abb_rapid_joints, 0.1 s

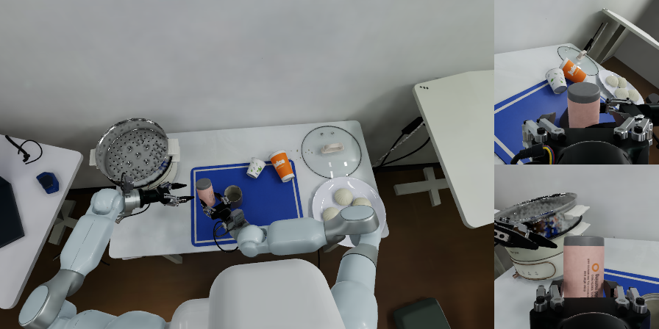R joints -8 62 -73 103 77 12 46, 477 124 153, 73 54 -41, 49 -84 -23, 59. L joints 30 -30 17 -80 -61 25 58, 488 187 204, 20 -89 -42, -76 -41 50, 89. Camera 66 -16 1313, 42 -2 -91, -9 -100 -1
T_ROB_R: MoveAbsJ [-7.8,61.8,-72.7,103.0,77.0,12.5,45.7], vmax, fine, tool0;
T_ROB_R: g_MoveTo 59.5;
T_ROB_L: MoveAbsJ [29.5,-29.6,16.9,-80.0,-60.5,25.2,58.1], vmax, fine, tool0;
T_ROB_L: g_MoveTo 89.2;

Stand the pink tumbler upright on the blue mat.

T_ROB_R: g_MoveTo 48.2;
T_ROB_L: MoveAbsJ [29.2,-32.6,17.7,-79.7,-59.7,25.5,55.8], vmax, fine, tool0;
T_ROB_L: g_MoveTo 89.8;
